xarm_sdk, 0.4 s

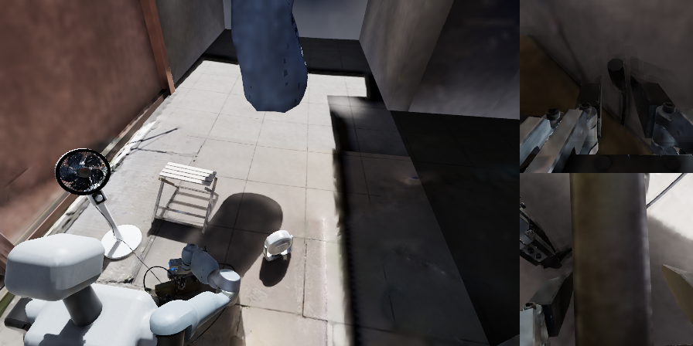R 405 50 96, -16 37 -92, 90 44 2, 74. L 329 38 44, 42 -26 -87, -73 46 -50, 24. Camera -224 -513 1587, 73 11 -67, 14 -99 0
right.set_servo_cartesian([404.9, 49.6, 96.3, 179.0, -23.7, 116.8])
right.set_gripper_position(622)
left.set_servo_cartesian([328.6, 38.3, 44.3, -150.0, 0.2, -122.3])
left.set_gripper_position(201)

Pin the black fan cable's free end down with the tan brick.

right.set_servo_cartesian([406.3, 46.5, 150.1, 179.3, -23.5, 116.6])
right.set_gripper_position(630)
left.set_servo_cartesian([300.4, 49.7, 89.4, -149.9, 0.4, -122.1])
left.set_gripper_position(213)
